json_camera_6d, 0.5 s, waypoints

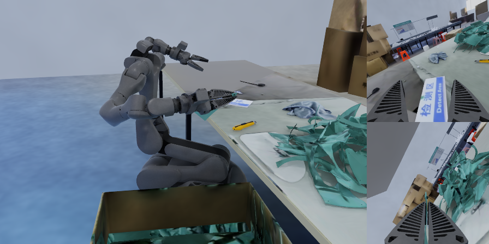R 205 -106 1320, 94 -17 31, 22 96 -15, 4. L 138 -373 2113, 92 39 -7, -31 58 -75, 119. Base. Camera 619, 0 -94 -34
{"right": {"position": [0.205, -0.106, 1.320], "rotation": [0.275, -0.206, -0.939, 0.222, 0.964, -0.147], "gripper": 0.004}, "left": {"position": [0.138, -0.373, 2.113], "rotation": [0.251, -0.715, -0.652, -0.305, 0.581, -0.754], "gripper": 0.119}, "base": [0.000, 0.000, 0.000]}

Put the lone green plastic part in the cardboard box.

{"right": {"position": [0.207, -0.090, 1.317], "rotation": [0.269, -0.209, -0.940, 0.194, 0.968, -0.159], "gripper": 0.000}, "left": {"position": [0.138, -0.373, 2.113], "rotation": [0.251, -0.715, -0.652, -0.305, 0.581, -0.754], "gripper": 0.119}, "base": [-0.001, 0.000, 0.001]}
